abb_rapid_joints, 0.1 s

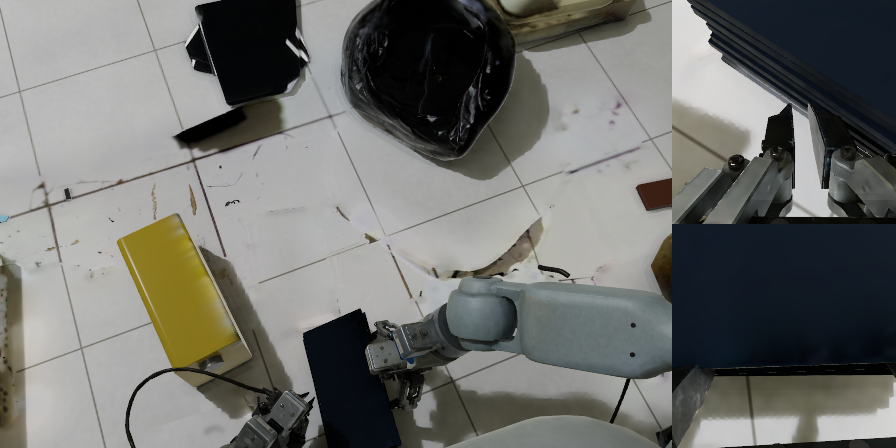R joints -36 40 -47 92 9 -18 -32, 289 -104 69, 2 47 -88, 100 -2 2, 101. L joints 70 -54 20 -94 -11 17 6, 288 10 70, 40 -56 -72, -83 -56 -2, 11. Camera 102 23 1195, 39 -12 -91, -31 -95 0
T_ROB_R: MoveAbsJ [-35.8,40.0,-47.4,91.6,9.3,-18.4,-31.5], vmax, fine, tool0;
T_ROB_R: g_MoveTo 101.1;
T_ROB_L: MoveAbsJ [69.7,-53.6,19.6,-93.9,-11.2,17.3,6.4], vmax, fine, tool0;
T_ROB_L: g_MoveTo 10.9;

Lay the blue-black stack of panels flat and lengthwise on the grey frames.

T_ROB_R: MoveAbsJ [-36.7,42.9,-47.7,88.7,9.3,-15.6,-30.5], vmax, fine, tool0;
T_ROB_R: g_MoveTo 101.3;
T_ROB_L: MoveAbsJ [69.1,-55.8,20.7,-90.8,-10.5,13.8,7.1], vmax, fine, tool0;
T_ROB_L: g_MoveTo 11.8;
